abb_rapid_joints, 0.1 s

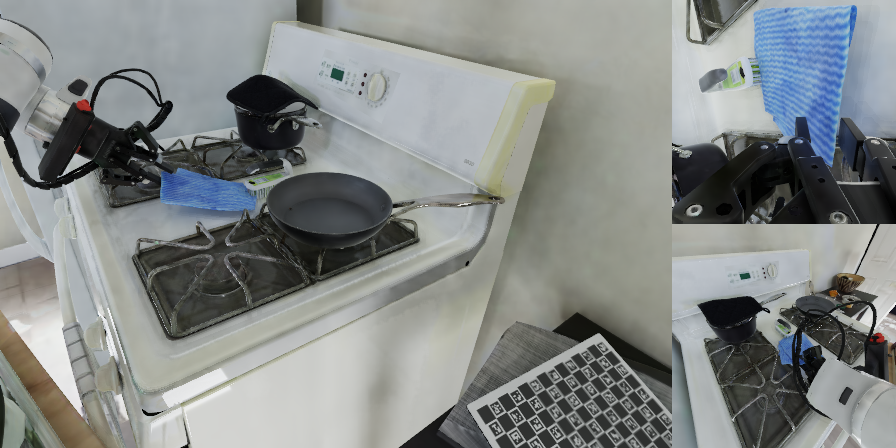R joints 14 13 37 -140 -79 117 56, 421 249 57, 65 -46 -60, -50 34 -80, 29. Camera 67 -472 415, 66 53 -53, 65 -76 3
MoveAbsJ [14.0,12.9,37.2,-140.3,-79.0,116.9,56.1], vmax, fine, tool0;
g_MoveTo 28.9;

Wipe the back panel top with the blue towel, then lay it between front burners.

MoveAbsJ [14.2,13.6,37.2,-140.0,-79.5,116.5,56.9], vmax, fine, tool0;
g_MoveTo 29.2;
